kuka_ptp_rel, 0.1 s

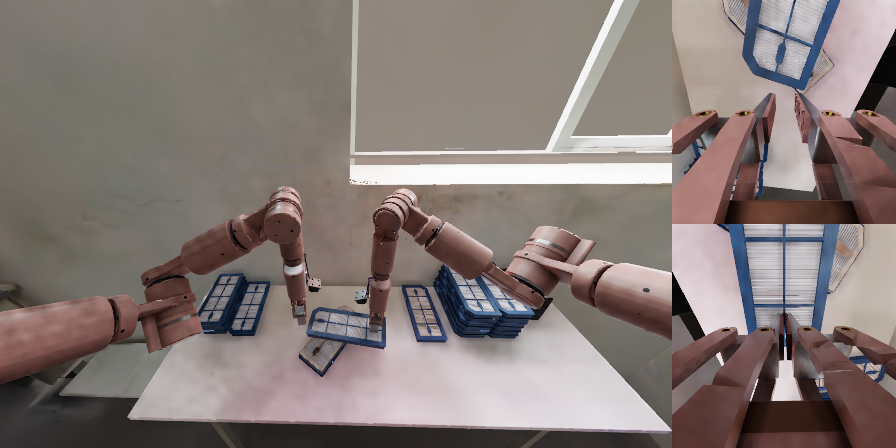R joints -21 93 52 -62 46 112 -24, 422 -89 97, 0 1 -100, 99 -16 0, 2. L joints -150 -105 139 -79 -44 116 0, 431 100 131, 1 0 -100, -99 -15 -1, 21. Torso joints 81. Base. Camera 54 0 645, 85 2 -53, 1 -100 -2

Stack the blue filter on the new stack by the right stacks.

R: PTP_REL {A1 -1.56, A2 -2.07, A3 1.22, A4 -3.05, A5 0.03, A6 1.46, A7 7.15}
R: GRIP(0.0)
L: PTP_REL {A1 1.87, A2 1.14, A3 -2.75, A4 -2.55, A5 1.45, A6 2.35, A7 -5.95}
L: GRIP(21.9)
